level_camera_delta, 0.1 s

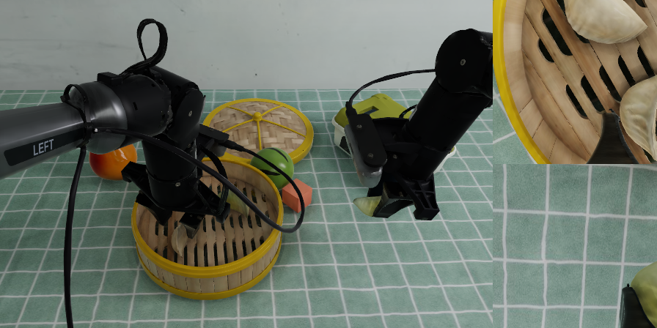R 181 411 377, -21 98 6, -7 -8 99, 24. L -89 444 372, -5 99 13, 90 10 -42, 38. Camera 510, 0 67 74, 100 -1 0

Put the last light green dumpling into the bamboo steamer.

R434479496501520505487 L467456495505497497501
